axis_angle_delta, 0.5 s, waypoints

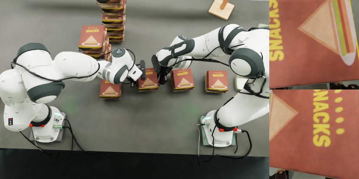R 249 -155 51, -37 32 -87, 93 20 -32, 53. L 232 -18 59, -10 -26 -96, -99 -6 11, 60. Camera -222 -20 1242, 33 1 -94, 3 -100 0

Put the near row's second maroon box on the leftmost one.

right position: -0.3 0.5 1.2; rotation: 0.34 -0.93 -0.14 0.8; gripper: 5.3
left position: 0.0 -0.2 0.5; rotation: -0.30 -0.65 0.70 0.9; gripper: 6.0
